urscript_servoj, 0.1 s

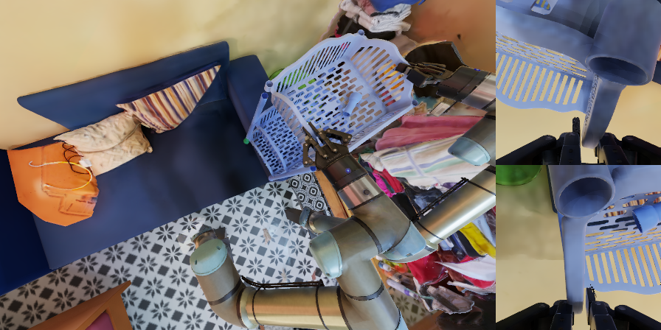R joints 52 -87 50 -92 -38 -30, 617 -394 913, 79 39 -48, -33 92 21, 14. L joints 13 -79 38 -57 -21 -102, 485 -38 912, 92 17 -36, -30 89 -34, 15. Camera 381 210 1334, 11 -15 -98, -24 -96 12
servoj([0.9071, -1.5244, 0.8747, -1.6063, -0.6617, -0.5253]) # right
rq_move(214) # right
servoj([0.2319, -1.3825, 0.6579, -1.0001, -0.3709, -1.7720]) # left
rq_move(212) # left

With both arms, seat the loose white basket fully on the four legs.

servoj([0.9033, -1.5535, 0.9749, -1.6728, -0.6591, -0.5299]) # right
rq_move(254) # right
servoj([0.2313, -1.4184, 0.7776, -1.0827, -0.3689, -1.7739]) # left
rq_move(254) # left
